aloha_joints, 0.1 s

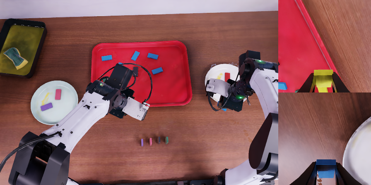R joints -13 100 70 -64 -8 -80, 293 -287 80, -4 16 -99, 92 -37 -10, 19. L joints -29 96 64 -41 6 88, 303 61 84, 20 -23 -95, -85 43 -29, 19. Camera 27 28 902, 36 -1 -93, -4 -100 0
[-0.510, 1.676, 1.122, -0.724, 0.105, 1.536, 0.20, -0.234, 1.753, 1.224, -1.116, -0.147, -1.404, 0.20]

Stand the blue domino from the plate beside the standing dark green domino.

[-0.437, 1.533, 0.968, -0.664, 0.333, 1.432, 0.14, -0.249, 1.613, 1.091, -1.101, -0.364, -1.533, 0.13]
